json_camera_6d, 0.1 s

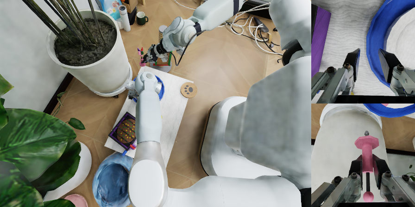R -76 -243 742, -67 15 73, -9 95 -29, 16. L -92 -10 810, -19 23 95, 30 -91 28, 29. Camera 1068, 0 -29 -96
{"right": {"position": [-0.076, -0.243, 0.742], "rotation": [0.740, 0.260, 0.620, -0.095, 0.953, -0.287], "gripper": 0.016}, "left": {"position": [-0.092, -0.010, 0.810], "rotation": [-0.936, -0.335, -0.104, 0.296, -0.914, 0.279], "gripper": 0.029}}

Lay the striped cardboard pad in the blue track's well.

{"right": {"position": [-0.076, -0.243, 0.742], "rotation": [0.740, 0.261, 0.620, -0.094, 0.953, -0.288], "gripper": 0.000}, "left": {"position": [-0.078, -0.010, 0.810], "rotation": [-0.943, -0.317, -0.106, 0.287, -0.930, 0.230], "gripper": 0.042}}
